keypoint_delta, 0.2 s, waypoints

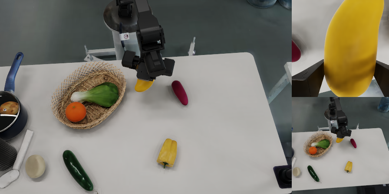R 6 877 561, -1 100 4, -97 -2 23, 60. Camera 964, 0 89 46, 100 0 0

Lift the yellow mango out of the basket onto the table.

R500512500494500501506500498
